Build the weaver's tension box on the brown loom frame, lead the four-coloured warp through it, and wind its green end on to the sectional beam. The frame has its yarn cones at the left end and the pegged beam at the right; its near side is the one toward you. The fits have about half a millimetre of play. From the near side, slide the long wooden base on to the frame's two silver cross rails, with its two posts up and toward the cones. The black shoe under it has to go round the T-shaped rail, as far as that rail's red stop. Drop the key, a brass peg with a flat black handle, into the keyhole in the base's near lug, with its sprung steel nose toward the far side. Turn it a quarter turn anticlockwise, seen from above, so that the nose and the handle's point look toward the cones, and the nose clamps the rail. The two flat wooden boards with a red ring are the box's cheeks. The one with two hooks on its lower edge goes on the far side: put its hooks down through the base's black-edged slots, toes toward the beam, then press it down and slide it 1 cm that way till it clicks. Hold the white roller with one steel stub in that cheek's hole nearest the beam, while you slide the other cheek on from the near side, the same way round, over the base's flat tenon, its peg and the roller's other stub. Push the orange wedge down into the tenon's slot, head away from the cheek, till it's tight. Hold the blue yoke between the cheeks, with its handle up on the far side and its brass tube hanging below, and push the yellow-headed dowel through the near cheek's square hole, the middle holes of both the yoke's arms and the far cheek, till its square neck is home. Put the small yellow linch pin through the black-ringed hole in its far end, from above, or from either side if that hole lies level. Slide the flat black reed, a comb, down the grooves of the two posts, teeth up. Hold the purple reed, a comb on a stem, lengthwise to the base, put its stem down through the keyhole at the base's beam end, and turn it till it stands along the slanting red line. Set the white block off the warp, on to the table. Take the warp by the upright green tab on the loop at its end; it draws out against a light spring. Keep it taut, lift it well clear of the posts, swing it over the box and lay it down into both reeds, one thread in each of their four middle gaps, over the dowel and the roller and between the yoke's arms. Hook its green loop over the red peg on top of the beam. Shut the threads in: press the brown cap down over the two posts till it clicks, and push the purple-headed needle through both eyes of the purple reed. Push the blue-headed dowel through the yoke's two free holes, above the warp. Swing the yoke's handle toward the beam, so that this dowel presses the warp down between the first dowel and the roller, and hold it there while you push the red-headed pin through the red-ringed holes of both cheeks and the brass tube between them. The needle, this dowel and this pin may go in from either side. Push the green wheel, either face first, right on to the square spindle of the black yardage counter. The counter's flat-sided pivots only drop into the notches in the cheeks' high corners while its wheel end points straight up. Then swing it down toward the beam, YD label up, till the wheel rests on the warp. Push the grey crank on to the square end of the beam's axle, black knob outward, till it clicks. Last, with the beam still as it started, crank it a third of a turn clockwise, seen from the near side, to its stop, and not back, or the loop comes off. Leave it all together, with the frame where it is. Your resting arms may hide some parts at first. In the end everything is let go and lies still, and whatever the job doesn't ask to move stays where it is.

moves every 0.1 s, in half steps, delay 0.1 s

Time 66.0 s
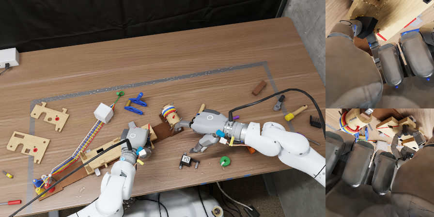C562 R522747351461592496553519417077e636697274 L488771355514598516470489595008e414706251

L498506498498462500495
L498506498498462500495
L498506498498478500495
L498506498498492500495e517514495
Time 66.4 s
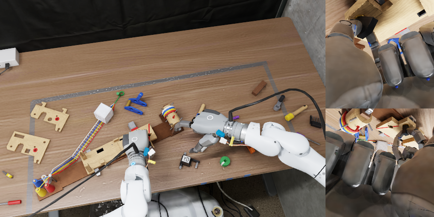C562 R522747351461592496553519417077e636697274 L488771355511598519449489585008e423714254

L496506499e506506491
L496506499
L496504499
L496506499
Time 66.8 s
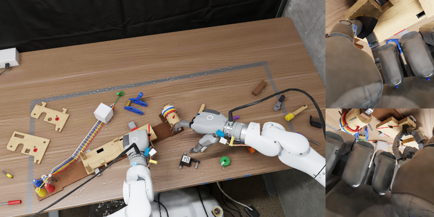C562 R522747351461592496553519417077e636697274 L488771355511598519448489585008e425715254

L496506499
L496504499
L498504500500500500514
L498504500500500500512
L498502500498500500519
L500494500500500500514
L502488502502500500506e510512480
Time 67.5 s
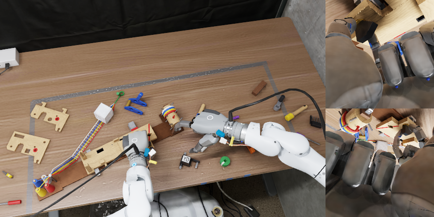C562 R522747351461592496553519417077e636697274 L487772355510598518448490585026e425715253

L502488500e511516474
L503498496
hold
L504496503
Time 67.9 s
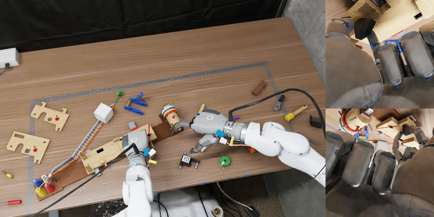C562 R522747351461592496553519417077e636697274 L487771355510598518448490585026e426717250

L504496503
hold
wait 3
L498470498
L497442493
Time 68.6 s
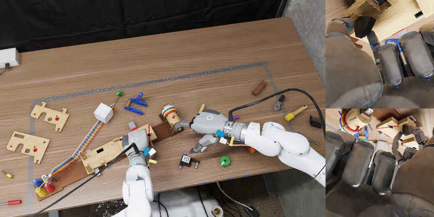C562 R522747351461592496553519417077e636697274 L488769354510598518448490585026e425716250

L462430505502500500533
L430436512502500500533e453472468
L412454519504494499515e463482452
L415472517505488497500
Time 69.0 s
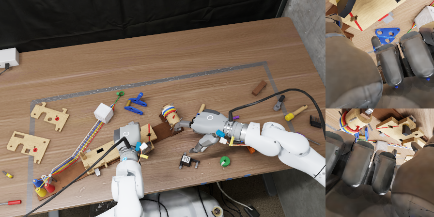C562 R522747351461592496553519417077e636697274 L478757356511597520448489584058e419711249

L420486514503488496500
L449488512502494498500
L447490512502492498500e496500471
L438492514503488496500e499502465
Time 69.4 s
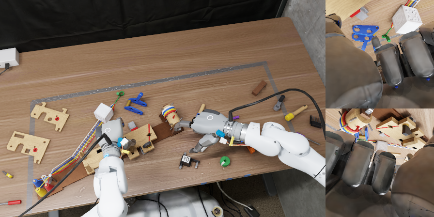C562 R522747351461592496553519417077e636697274 L466754359512597522443489581058e415709242

L420496514503484495500
L447496510503490496500
L443496511504490499500
L436498514505488497500
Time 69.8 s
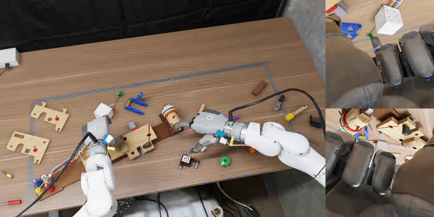C562 R522747351461592496553519417077e636697274 L455754361514596525436489576058e415709238

L419498516505484497500
L445498511502488498500
L447500512503488496500
L438500516503486495500
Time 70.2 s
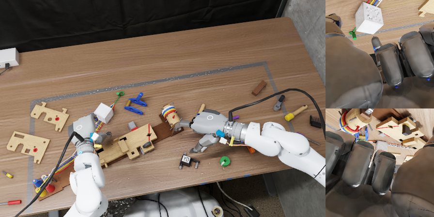C562 R522747351461592496553519417077e636697274 L444753364514595528430489570058e414709235

L421500519505484495500
L447498512505490497500
L447502510503488496500
L440504514503486495500
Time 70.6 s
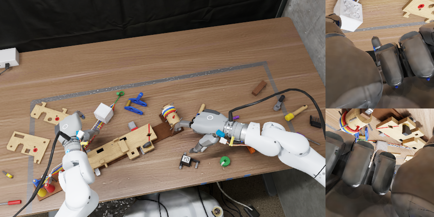C562 R522747351461592496553519417077e636697274 L432753367515593532424490564058e415709233

L425502519505484495500
L449500512503490496500
L449504512503490496500
L440506516505486495500
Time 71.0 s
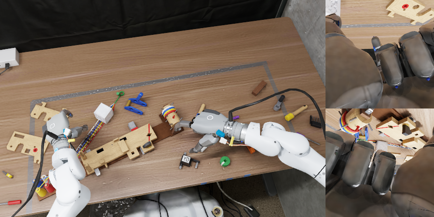C562 R522747351461592496553519417077e636697274 L421754370515592536419491557058e416710233

L423506519505482495500
L451502512503490496500
L450500514503490496500
L439504520505488495500
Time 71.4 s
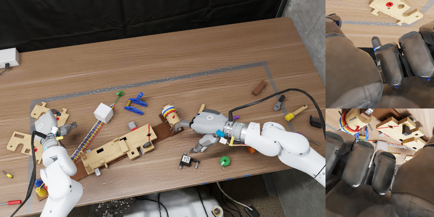C562 R522747351461592496553519417077e636697274 L410755373515591539414492550058e418712235

L424506523506484493500
L448502514503488496500
L450502516505490497500
L441506521505488495500
